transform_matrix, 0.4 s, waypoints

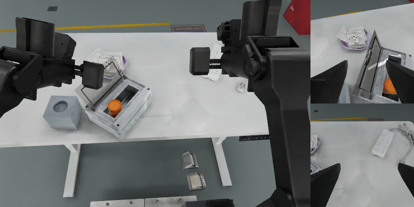R 350 -254 281, 77 -2 -64, -2 -100 1, 86. L 379 124 231, 73 -22 -64, -29 -96 0, 57. Camera -33 -50 639, 57 -6 -82, -6 -100 3
right matrix: 0.638 -0.016 0.770 0.350 -0.004 -1.000 -0.017 -0.254 0.770 0.008 -0.638 0.281; gripper: 0.086
left matrix: 0.614 -0.289 0.734 0.379 -0.187 -0.957 -0.220 0.124 0.766 -0.002 -0.642 0.231; gripper: 0.057

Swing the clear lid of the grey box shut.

right matrix: 0.636 -0.015 0.771 0.350 -0.004 -1.000 -0.017 -0.254 0.771 0.008 -0.636 0.281
left matrix: 0.617 -0.285 0.734 0.386 -0.185 -0.958 -0.217 0.133 0.765 -0.002 -0.644 0.219; gripper: 0.000
